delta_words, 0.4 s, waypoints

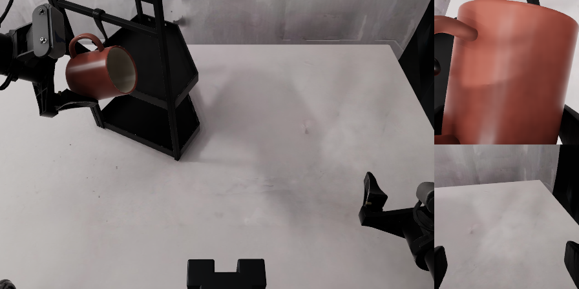R 289 455 280, 9 24 97, 100 0 -9, 100. L -225 398 461, 61 68 41, 18 38 -91, 85. Camera 638, 0 79 62, 100 0 0

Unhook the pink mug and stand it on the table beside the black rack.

R left 124 up 70 away 45 tipnear 13 ccw 24 tipleft 12 L right 21 up 2 near 54 tipnear 6 ccw 7 tipright 13 close 30
